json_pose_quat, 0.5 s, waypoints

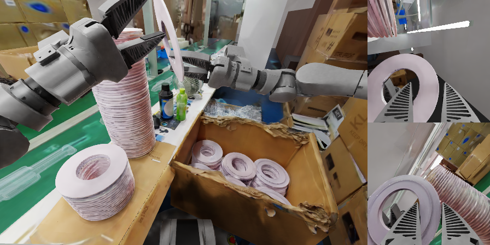R 354 53 425, 11 98 16, 62 6 -79, 54. L 263 89 539, 67 -63 40, -44 10 89, 75. Base. Camera -113 25 543, 81 -1 -59, 0 -100 2
{"right": {"position": [0.354, 0.053, 0.425], "rotation": [0.706, -0.626, -0.174, -0.283], "gripper": 0.054}, "left": {"position": [0.263, 0.089, 0.539], "rotation": [0.723, 0.526, 0.159, 0.419], "gripper": 0.075}, "base": [0.000, 0.000, 0.000]}

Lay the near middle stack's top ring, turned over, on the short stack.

{"right": {"rotation": [0.703, -0.630, -0.174, -0.281], "gripper": 0.040}, "left": {"position": [0.266, 0.083, 0.539], "gripper": 0.076}}
